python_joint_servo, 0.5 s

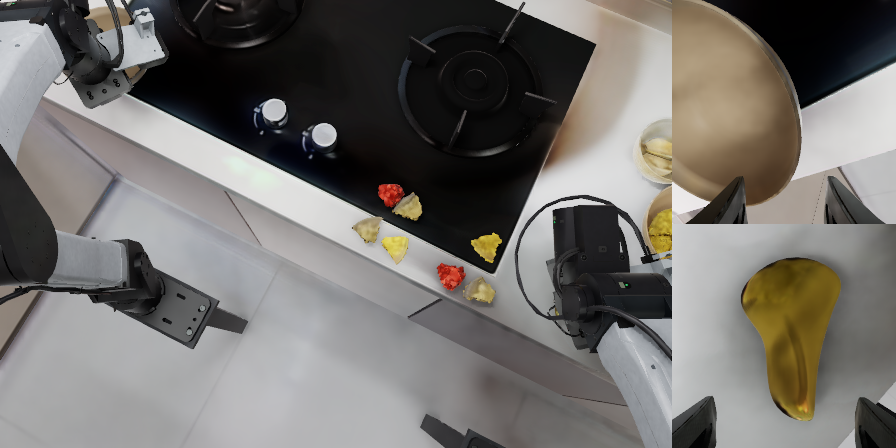R joints 27 83 53 -52 27 74, 268 -260 92, 31 -35 -88, -75 -66 -1, 69. L joints 32 84 56 -44 -7 68, 255 495 96, 20 27 -94, -54 -77 -34, 40. Camera 44 10 813, 22 11 -97, 44 -90 0
right.servo_j([0.470, 1.448, 0.927, -0.910, 0.471, 1.291])
right.gripper.move(0.069)
left.servo_j([0.558, 1.464, 0.985, -0.768, -0.127, 1.191])
left.gripper.move(0.040)

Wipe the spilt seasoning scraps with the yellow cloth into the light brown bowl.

right.servo_j([0.479, 1.453, 0.922, -0.920, 0.506, 1.302])
right.gripper.move(0.068)
left.servo_j([0.562, 1.473, 0.981, -0.772, -0.134, 1.198])
